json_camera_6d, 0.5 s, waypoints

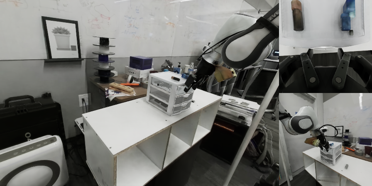R 252 -18 676, -28 69 66, 80 -21 56, 64. Camera 359, 8 -92 -38
{"arm": {"position": [0.252, -0.018, 0.676], "rotation": [-0.524, -0.690, 0.500, 0.804, -0.207, 0.558], "gripper": 0.064}}

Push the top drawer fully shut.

{"arm": {"position": [0.252, -0.020, 0.674], "rotation": [-0.524, -0.690, 0.499, 0.804, -0.207, 0.557], "gripper": 0.064}}
